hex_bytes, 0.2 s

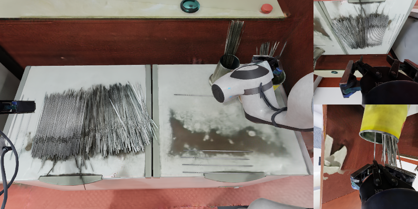R 491 618 529, 82 14 55, -57 26 78, 3. L -396 517 260, 1 88 48, -100 1 -2, 88. Camera 918, 1 89 46, 100 -1 0

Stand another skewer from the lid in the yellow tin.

88C807805800800800FFF800800800800800800005
